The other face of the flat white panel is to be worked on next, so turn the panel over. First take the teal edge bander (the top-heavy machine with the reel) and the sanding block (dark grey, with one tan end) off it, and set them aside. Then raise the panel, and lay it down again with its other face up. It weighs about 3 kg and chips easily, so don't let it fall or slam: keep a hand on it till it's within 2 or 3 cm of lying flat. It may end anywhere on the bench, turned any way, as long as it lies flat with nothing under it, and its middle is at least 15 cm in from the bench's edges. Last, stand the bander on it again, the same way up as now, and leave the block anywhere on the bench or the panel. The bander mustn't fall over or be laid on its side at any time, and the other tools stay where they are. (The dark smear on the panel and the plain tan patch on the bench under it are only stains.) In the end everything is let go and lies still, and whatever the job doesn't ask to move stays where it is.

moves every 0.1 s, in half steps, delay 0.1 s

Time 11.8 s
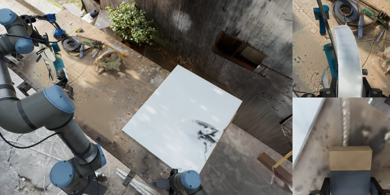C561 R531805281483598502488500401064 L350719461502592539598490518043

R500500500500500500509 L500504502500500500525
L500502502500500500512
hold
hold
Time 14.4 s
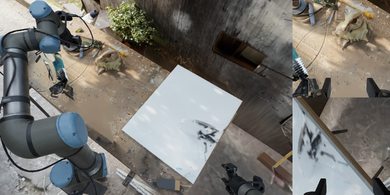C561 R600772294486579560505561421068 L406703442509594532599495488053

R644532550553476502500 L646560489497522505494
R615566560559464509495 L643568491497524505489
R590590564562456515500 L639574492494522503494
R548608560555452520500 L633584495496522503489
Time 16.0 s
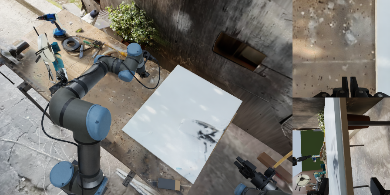C561 R629799314442523578513597481062 L495772441513598517580499440005

L562600503500510502500
L541590500
L532586498
L520568496
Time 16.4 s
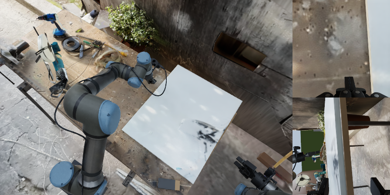C561 R629799314442523578513597481062 L506790441514598516576500435000

L513556495
L506528497
L502514500
hold
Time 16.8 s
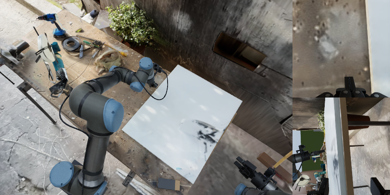C561 R629799314442523578513597481062 L508798440514598516576500435000

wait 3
L504508499
L510516498
L518524497
L520526496
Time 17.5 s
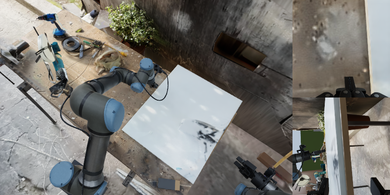C561 R629799314442523578513597481062 L509800440513598516576500435000

L516518499
L516510497
L520504498
L524504496
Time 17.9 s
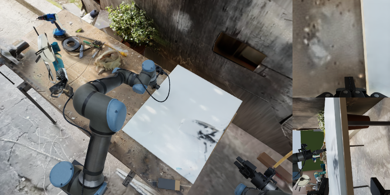C561 R629799314442523578513597481062 L512803440513598516576500435000

L522504496
L519502494
L522500496
L526500495
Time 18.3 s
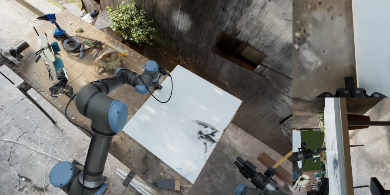C561 R629799314442523578513597481062 L516803439513598516576500435000

L533502492
L537504489
L537504489
L529504490
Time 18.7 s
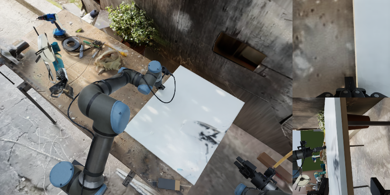C561 R629799314442523578513597481062 L521803439513598517576501436000

L529504490
L531504490
L530502488
L530504488
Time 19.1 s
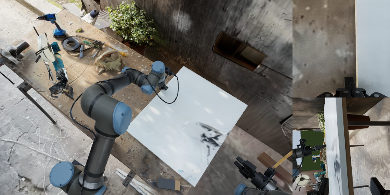C561 R629799314442523578513597481062 L526803438513598517576501436000

L531504490
L531504490
L531504490
L530504488
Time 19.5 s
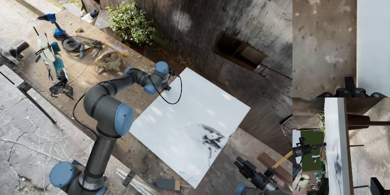C561 R629799314442523578513597481062 L531803437513598517576501436000

L529504490
L528504489
L531504490
L529502490
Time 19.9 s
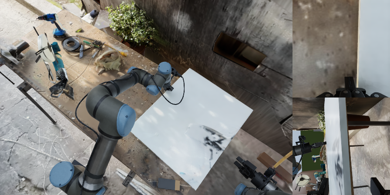C561 R629799314442523578513597481062 L536803436513598517577501436000

L525504491
L521504492
L509488492
L493472495
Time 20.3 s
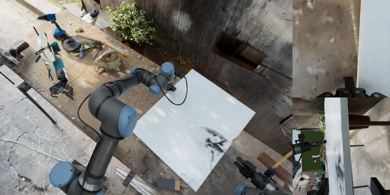C561 R629799314442523578513597481062 L539803436513598517576501436000

L477442498
L471422506
L470418504
L474428505
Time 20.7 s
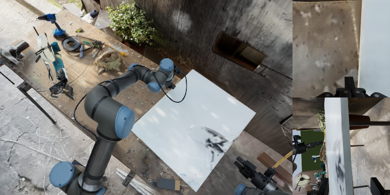C561 R629799314442523578513597481062 L535792436513598516576500435000

L484456503
L492480501
L498496500
L500496500
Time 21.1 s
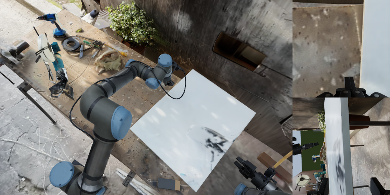C561 R629799314442523578513597481062 L534787436513598516576500435000

L500496500
hold
hold
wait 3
R478504514 L490480488500502498514
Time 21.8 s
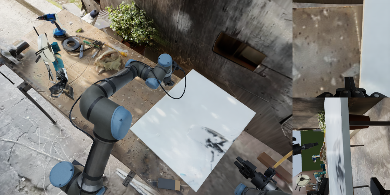C561 R629799314442523578513597481062 L534786436513598516576500435000

R459508528 L479460474501506496506
R438514540500502500500 L464426450503510493517
R436516541 L458410439505512493505
R441518544 L450390428507512493522
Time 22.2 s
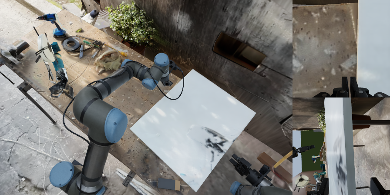C561 R622800319443523579513597482062 L529778430517597516574499432011

R447516545 L447386427506514491515
R457516543 L445382423506514491524
R463516542 L444384421506514491513
R472514536 L444386421506514491525
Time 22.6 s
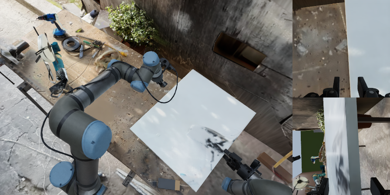C561 R613802327443523579513597482062 L520757417523596518567497426035

R474514533 L444384421506514491514
R483508519 L447390427506514491523
R492506510 L450398430507512493511
L461422446505510495515
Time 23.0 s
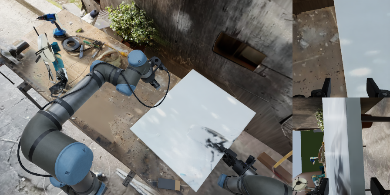C561 R609804332443523579513597482062 L510737403530593520561497421060

L469440457503508495506
R500502498500500500460 L486472478502504498505
R500502498500500500460 L492490491
R500502498500500500460
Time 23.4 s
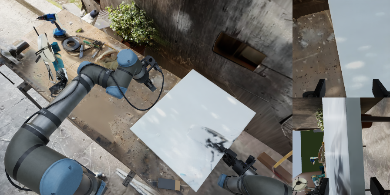C561 R609804332443523579513597482054 L505727396534592520557497418071

R500502500500500500460
R500502500500500500470
R500500500500500500472
R500500500500500500472
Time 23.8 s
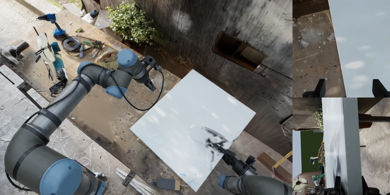C561 R609804332443523579513597481027 L505727396534592520557497418071

R498500500500500500472
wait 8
R500484500 L500492488
R498466500504500499490 L498484478500502500500
R498436502 L498476466500502498500
R497418505506500499490 L496472466502504498500
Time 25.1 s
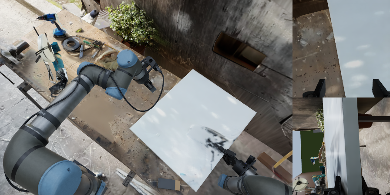C561 R609801331443522579513597482026 L505726394534592520557497418071

R493410507504500497475 L497472464
R494416509504500497476 L497472464502504498500
R493424507499500494478 L497474462
R497426505499500494479 L497472462502504498500
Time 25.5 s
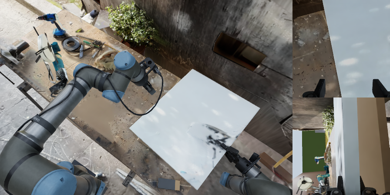C561 R608787332444522580514598483020 L504721388535591520555497417071

R501434494497500493480 L497472462
R506438487497500493481 L495472464502504498500
R504448477497502493481 L495474464
R503452471497504494490 L495474464502504498500
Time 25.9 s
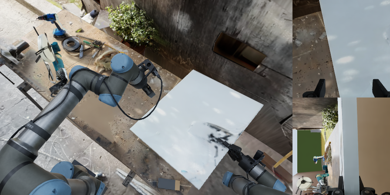C561 R608777331444526579518596480018 L504716381537591520553498416071

R500458465497506494490 L497474462
R499460462497506494490 L497472462502504498500
R494462458497508494490 L497472462
R494464456497508494490 L495472464501502496500
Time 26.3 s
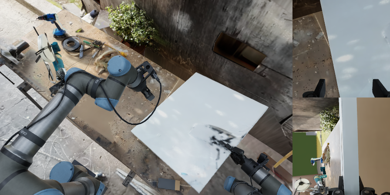C561 R607770324448530580520595477018 L503711374538590521551498414071

R491462455497508494490 L497474464502502498500
R489462455497506494490 L497472464502504498500
R487460454497508494490 L497474462
R487460454497508493490 L495470464502504498500
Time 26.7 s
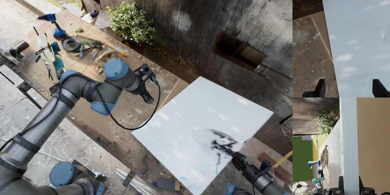C561 R605765317453534581521594473018 L502707369539590520550498413071

R485458454497508493490 L497470462
R485458454495508493490 L497470464501502496500
R483458454495508495490 L497472464502502498500
R483458452495508495490 L495472464502504498500
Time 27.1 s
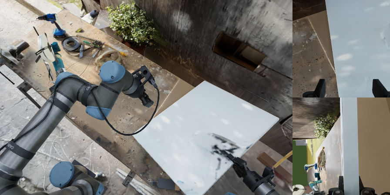C561 R603759309458539582523592468017 L502703362541589521549498413071

R481460455495508495490 L495474462
R481458455495510495490 L495470464502504498500
R480460457495510495490 L497470464
R480460457495508495490 L497470464501502496500
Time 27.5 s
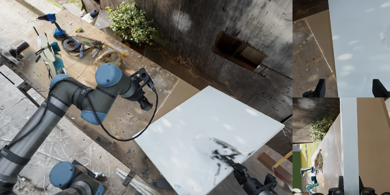C561 R599752300464543583524590463018 L501698356542588520547498412071

R500500500500500500490 L500500500500500500500
R500500500500500500490 L500500500
R509514515 L501506506
R511518516 L498492490
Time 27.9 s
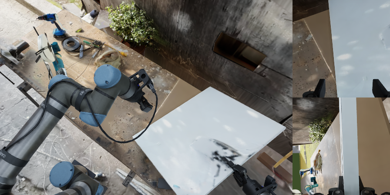C561 R599754300464544582523590462018 L501697354543588520546498411071

R505500505
R502496500
R502496500
R502496500
R502496500
R502496500
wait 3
R494490489 L500492492
R489480476500502498490 L499486484502502498500
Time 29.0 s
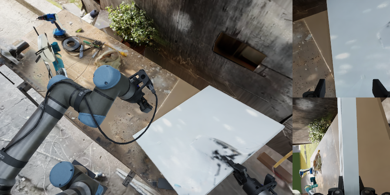C561 R600755301464544582523590462018 L501696354543588520546498411071

R483472463499504496490 L497482476
R480470459 L497482472
R476468460497504496490 L499484472500502498500
R476468460495506495490 L499480472
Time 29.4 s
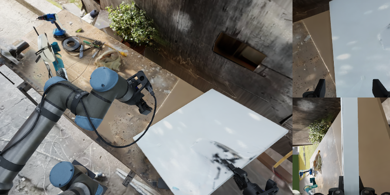C561 R598750295467545583524589462018 L500693350544588521546498411071

R476468462493508495490 L499480474502504498500
R476468462493508495490 L499480472
R475466464493508495490 L497480472
R473466464493508495490 L497482472500502500500
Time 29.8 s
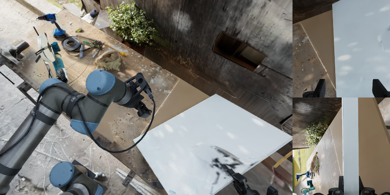C561 R594744288472549582525587457018 L500690345545587520544498410071

R475468466493510495490 L497482474502504498500
R475468466491510496490 L499482474
R474468468491510496490 L499480472
R472468469491508496490 L499482472500502500500
